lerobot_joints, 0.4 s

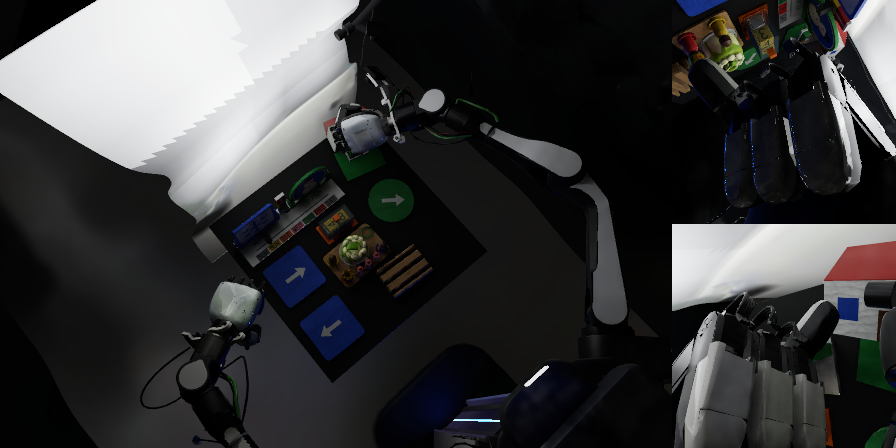R joints -12 -79 114 -101 48 -31, 651 -197 138, 31 -8 -95, -29 -96 -2, 26, tips 40 97 67, 43 45 73, 23 74 5, 38 72 -9, 49 71 -26. L joints 11 -47 91 102 -59 -30, 440 271 160, -48 -39 -78, 63 -78 1, 18, tips 34 -95 73, 35 -49 74, 17 -76 7, 31 -76 -4, 42 -79 -24. Camera 215 248 1392, 21 -19 -96, -68 -74 0
{"right_j1.pos": -12.4, "right_j2.pos": -79.0, "right_j3.pos": 114.0, "right_j4.pos": -101.5, "right_j5.pos": 48.1, "right_j6.pos": -30.9, "right_grip.pos": 28, "right_thumb_x.pos": 40.3, "right_thumb_y.pos": 97.5, "right_thumb_z.pos": 67.3, "right_index_x.pos": 43.1, "right_index_y.pos": 45.5, "right_index_z.pos": 72.5, "right_middle_x.pos": 23.1, "right_middle_y.pos": 74.3, "right_middle_z.pos": 4.5, "right_ring_x.pos": 38.1, "right_ring_y.pos": 71.8, "right_ring_z.pos": -9.5, "right_little_x.pos": 49.4, "right_little_y.pos": 70.5, "right_little_z.pos": -26.0, "left_j1.pos": 11.1, "left_j2.pos": -46.6, "left_j3.pos": 91.2, "left_j4.pos": 102.1, "left_j5.pos": -58.9, "left_j6.pos": -29.5, "left_grip.pos": 20, "left_thumb_x.pos": 34.2, "left_thumb_y.pos": -94.9, "left_thumb_z.pos": 73.0, "left_index_x.pos": 34.5, "left_index_y.pos": -48.9, "left_index_z.pos": 74.2, "left_middle_x.pos": 17.2, "left_middle_y.pos": -76.4, "left_middle_z.pos": 7.4, "left_ring_x.pos": 31.0, "left_ring_y.pos": -75.6, "left_ring_z.pos": -3.7, "left_little_x.pos": 42.3, "left_little_y.pos": -79.5, "left_little_z.pos": -24.2}

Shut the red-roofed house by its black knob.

{"right_j1.pos": -12.9, "right_j2.pos": -79.4, "right_j3.pos": 115.3, "right_j4.pos": -100.4, "right_j5.pos": 47.8, "right_j6.pos": -33.1, "right_grip.pos": 34, "right_thumb_x.pos": 40.4, "right_thumb_y.pos": 96.6, "right_thumb_z.pos": 67.1, "right_index_x.pos": 43.1, "right_index_y.pos": 46.3, "right_index_z.pos": 72.3, "right_middle_x.pos": 23.1, "right_middle_y.pos": 74.3, "right_middle_z.pos": 4.5, "right_ring_x.pos": 38.1, "right_ring_y.pos": 71.8, "right_ring_z.pos": -9.5, "right_little_x.pos": 49.4, "right_little_y.pos": 70.5, "right_little_z.pos": -26.0, "left_j1.pos": 11.1, "left_j2.pos": -46.6, "left_j3.pos": 91.2, "left_j4.pos": 102.1, "left_j5.pos": -58.9, "left_j6.pos": -29.5, "left_grip.pos": 23, "left_thumb_x.pos": 34.2, "left_thumb_y.pos": -94.6, "left_thumb_z.pos": 72.9, "left_index_x.pos": 34.5, "left_index_y.pos": -48.9, "left_index_z.pos": 74.2, "left_middle_x.pos": 17.1, "left_middle_y.pos": -76.4, "left_middle_z.pos": 7.4, "left_ring_x.pos": 31.0, "left_ring_y.pos": -75.6, "left_ring_z.pos": -3.7, "left_little_x.pos": 42.2, "left_little_y.pos": -79.5, "left_little_z.pos": -24.2}
